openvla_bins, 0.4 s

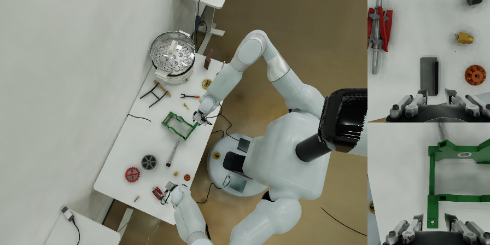R 85 6 1282, -17 40 90, -79 -60 12, 36. L -15 426 1198, 0 24 97, 60 -77 19, 29. Camera 1336, 0 -23 -97

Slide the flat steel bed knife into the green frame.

128 128 128 128 128 128 103 128 128 130 128 128 128 79
